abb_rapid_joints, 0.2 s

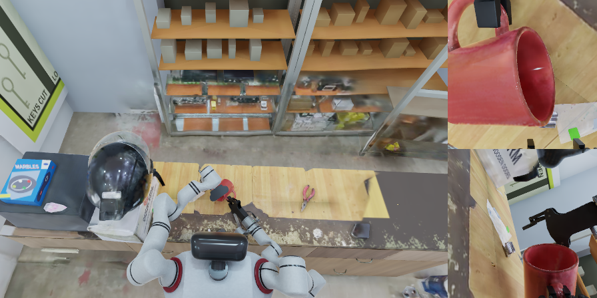R joints -3 109 -133 -81 -167 22 115, 393 -39 83, 79 61 -10, 28 -20 94, 10. L joints 103 110 -75 52 149 93 -83, 479 98 75, 33 15 -93, -58 81 -8, 51. Camera -138 -9 1342, 55 0 -83, 2 -100 1
T_ROB_R: MoveAbsJ [-3.3,108.8,-133.2,-81.2,-166.6,22.1,114.6], vmax, fine, tool0;
T_ROB_R: g_MoveTo 9.7;
T_ROB_L: MoveAbsJ [102.5,110.5,-75.2,51.8,149.4,92.7,-82.7], vmax, fine, tool0;
T_ROB_L: g_MoveTo 51.2;

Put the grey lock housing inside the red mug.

T_ROB_R: g_MoveTo 0.0;
T_ROB_L: MoveAbsJ [103.2,111.7,-74.5,50.9,150.2,91.2,-83.2], vmax, fine, tool0;
T_ROB_L: g_MoveTo 51.7;
